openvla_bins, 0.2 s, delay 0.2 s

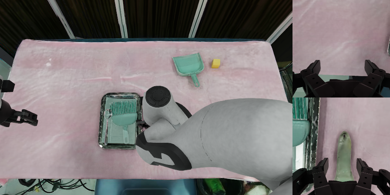R 34 122 814, 1 39 92, 99 -13 5, 53. L -415 86 630, 1 39 92, 100 -4 1, 85. Camera 833, -1 -39 -92

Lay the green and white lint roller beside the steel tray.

146 119 101 129 128 128 235 128 128 128 128 128 128 255
